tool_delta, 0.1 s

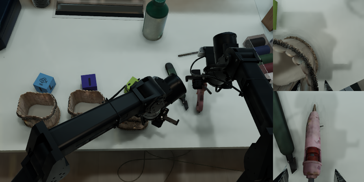R 288 745 416, 0 97 26, 100 -1 5, 52. L 102 762 308, 11 97 22, 89 1 -45, 25. Camera 851, 7 89 45, 100 -8 0

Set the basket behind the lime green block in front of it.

R484499467500499500499 L501499476499501500501
